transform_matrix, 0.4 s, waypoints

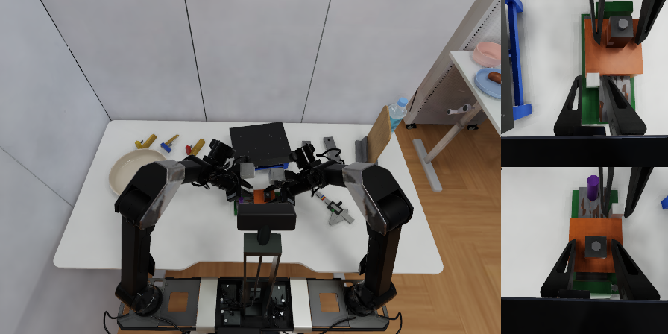R 280 -44 62, -5 77 -64, 100 6 0, 44. L 306 16 53, 4 -71 -70, -100 -5 -1, 26. Camera -133 22 853, 56 -1 -83, 0 -100 1
right matrix: -0.032 0.998 -0.045 0.280 0.640 0.056 0.766 -0.044 0.767 -0.004 -0.641 0.062; gripper: 0.044
left matrix: 0.028 -0.999 0.039 0.306 -0.704 -0.048 -0.708 0.016 0.709 -0.007 -0.705 0.053; gripper: 0.026

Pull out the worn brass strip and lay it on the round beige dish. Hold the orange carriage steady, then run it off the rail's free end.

right matrix: -0.035 0.999 -0.042 0.281 0.642 0.055 0.765 -0.043 0.766 -0.001 -0.643 0.060; gripper: 0.000
left matrix: 0.036 -0.999 0.041 0.305 -0.707 -0.054 -0.705 0.016 0.707 -0.003 -0.708 0.050; gripper: 0.000
